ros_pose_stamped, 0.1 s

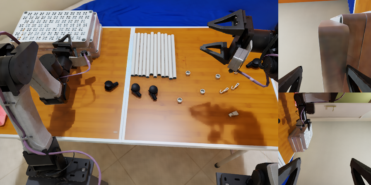R 323 -121 322, 7 100 0, 0 0 100, 77. L 451 361 136, 100 3 -1, -1 3 -100, 65. Camera -73 2 704, 49 9 -87, 10 -99 -5
right_pose: {position: {x: 0.3228, y: -0.1207, z: 0.3221}, orientation: {x: 0.023, y: 0.707, z: 0.706, w: 0.024}}
right_gripper: {position: 0.0768}
left_pose: {position: {x: 0.4513, y: 0.3614, z: 0.1359}, orientation: {x: -0.504, y: 0.502, z: -0.481, w: 0.513}}
left_gripper: {position: 0.0655}

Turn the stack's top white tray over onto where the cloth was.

right_pose: {position: {x: 0.3228, y: -0.1207, z: 0.3221}, orientation: {x: 0.022, y: 0.707, z: 0.706, w: 0.025}}
right_gripper: {position: 0.0755}
left_pose: {position: {x: 0.4531, y: 0.3658, z: 0.1230}, orientation: {x: -0.518, y: 0.506, z: -0.478, w: 0.496}}
left_gripper: {position: 0.0657}
